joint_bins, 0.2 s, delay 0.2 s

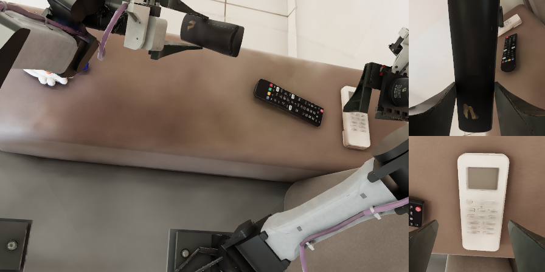R joints -46 123 97 -52 -17 -43, 323 -525 220, 35 6 -94, -1 -100 -7, 86. L joints -25 115 55 73 69 23, 348 -105 353, -8 -99 8, -82 2 -58, 45. Camera 11 15 868, 29 -25 -92, 5 -96 27

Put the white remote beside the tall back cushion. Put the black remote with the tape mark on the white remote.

130 130 137 105 112 141 224 128 128 128 128 128 128 0
